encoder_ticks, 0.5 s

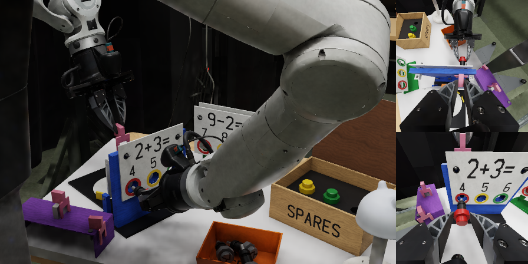R joints -59 -31 -2 -89 41 -21 7, 309 -106 93, 39 77 -50, 89 -46 0, 33. L joints -3 -65 36 -87 -44 8 -43, 362 -8 211, -20 -41 -89, -89 45 -1, 9. Camera -434 -465 611, 86 30 -42, 33 -94 0
1378,1699,2023,1036,2516,1806,2123,33,2019,1309,2456,1061,1544,2141,1553,9

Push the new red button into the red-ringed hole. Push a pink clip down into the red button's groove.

1378,1699,2024,1036,2517,1806,2123,0,2058,1302,2448,1086,1567,2135,1560,0
